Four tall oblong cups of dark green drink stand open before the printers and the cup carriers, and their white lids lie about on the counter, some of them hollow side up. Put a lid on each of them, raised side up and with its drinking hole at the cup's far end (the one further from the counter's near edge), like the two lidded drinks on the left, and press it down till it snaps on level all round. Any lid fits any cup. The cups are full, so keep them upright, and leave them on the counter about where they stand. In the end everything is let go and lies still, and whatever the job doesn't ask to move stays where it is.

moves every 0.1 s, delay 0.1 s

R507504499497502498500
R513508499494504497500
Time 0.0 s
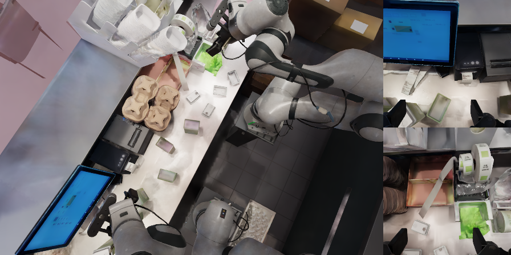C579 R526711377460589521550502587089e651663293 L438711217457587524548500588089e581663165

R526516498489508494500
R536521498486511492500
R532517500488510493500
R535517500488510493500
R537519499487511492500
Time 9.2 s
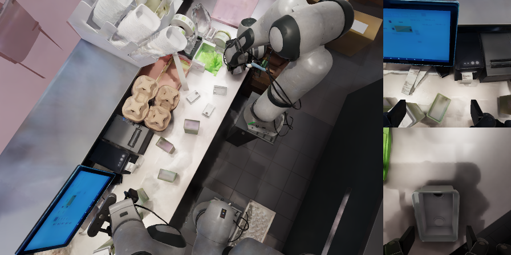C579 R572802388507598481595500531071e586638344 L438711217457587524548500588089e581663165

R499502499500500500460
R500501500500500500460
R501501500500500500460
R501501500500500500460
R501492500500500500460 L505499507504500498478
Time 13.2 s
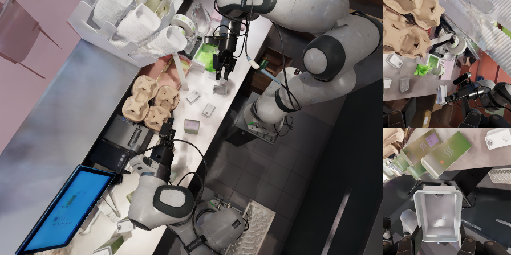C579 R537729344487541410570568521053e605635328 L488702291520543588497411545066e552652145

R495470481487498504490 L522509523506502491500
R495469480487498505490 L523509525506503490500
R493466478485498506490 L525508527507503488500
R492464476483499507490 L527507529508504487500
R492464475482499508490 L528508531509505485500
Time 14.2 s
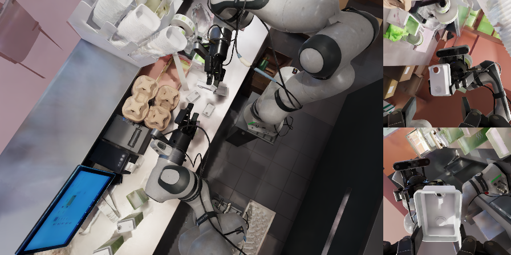C579 R525710329483505402552585495053e601635331 L508708308539517591469410530066e534641157

R504481488486499505490 L508494519507505489500
R505483489487499505490 L508496518507505491500
R506485491489499503490 L505497516506504493500
R506486492490499503490 L504496515505503494500
R507485492490499502490 L504496515505503494500
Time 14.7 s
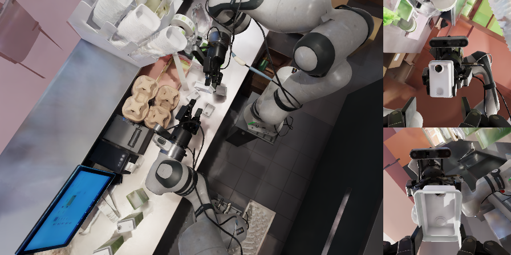C579 R523706326482494402546588486053e598635332 L512708311544508589461412527066e529638163

R507485492490499502490 L505495515505503494500
R507485492491499502490 L505495514505503495500
R508487494493499501490 L503496512504502497500
R509489495494498500490 L501496510503501498500
R511490496495498500490 L500495508
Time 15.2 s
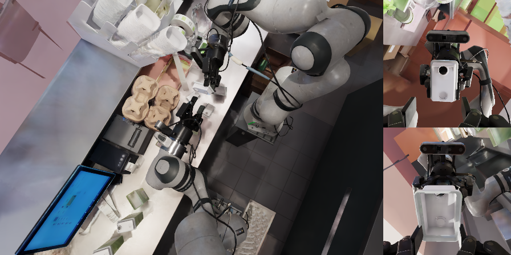C579 R521704324481487403543588480053e597635333 L513708314547502588456414526066e526637169

R511490497495498499490 L500494506
R511491497496498499490 L500494505
R511491497496498499490 L500494505
R509493497497498499490 L500496504
R507495498 L500498503
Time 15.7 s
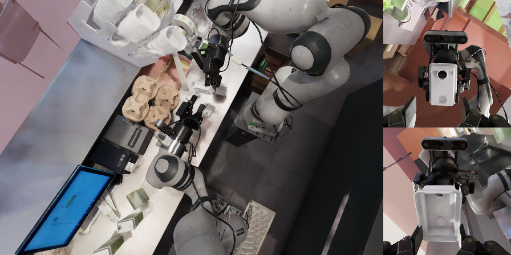C579 R522703324482484403542588478053e597635333 L513707315547501588455414525066e526636170

R505497498 L500499502
R503499499
R503499499
R503500499
R503500500
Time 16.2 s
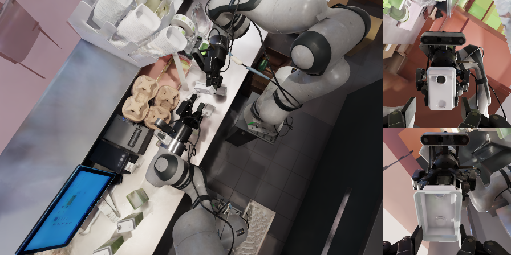C579 R523702323483482403543587476053e597635333 L513707316547500588455414524066e525636171

R502500500
hold
hold
hold
hold
